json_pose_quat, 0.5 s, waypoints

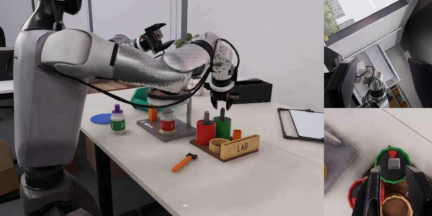R 414 -102 106, 43 39 -82, 65 -76 -2, 26. L 378 134 301, 37 -87 33, -49 12 86, 56. Camera -116 -660 327, 49 82 -29, 86 -51 0
{"right": {"position": [0.414, -0.102, 0.106], "rotation": [0.114, -0.895, -0.328, -0.280], "gripper": 0.026}, "left": {"position": [0.378, 0.134, 0.301], "rotation": [0.748, 0.579, -0.003, 0.326], "gripper": 0.056}}

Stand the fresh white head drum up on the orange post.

{"right": {"position": [0.422, -0.096, 0.089], "rotation": [0.104, -0.895, -0.332, -0.278], "gripper": 0.027}, "left": {"position": [0.377, 0.134, 0.301], "rotation": [0.745, 0.583, -0.001, 0.325], "gripper": 0.057}}
